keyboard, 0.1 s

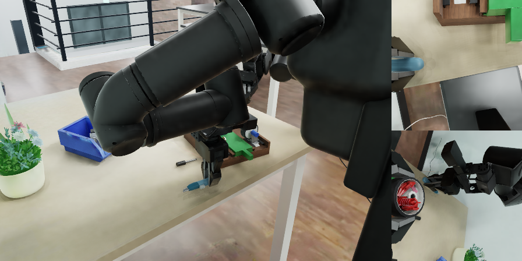R 108 386 911, -49 36 -79, -85 0 53, 56. L 40 520 702, 1 100 1, 47 0 -89, 19. Camera 551, 0 47 88, 100 0 0

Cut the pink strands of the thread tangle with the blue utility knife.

R> x41 L> f3 x19
